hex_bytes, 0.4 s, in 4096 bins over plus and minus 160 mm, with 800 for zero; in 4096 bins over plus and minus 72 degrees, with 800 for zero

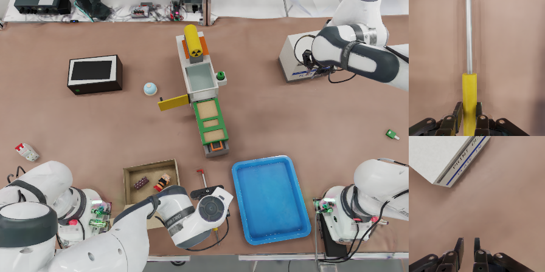R 406 798 557, 0 100 0, 79 0 -61, 15. L 22 1020 34, 3 100 -3, 97 -2 22, 18. Camera 1053, -1 94 35, 100 1 0

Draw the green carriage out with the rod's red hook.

800800800800800800D3380680680E8048008046E2
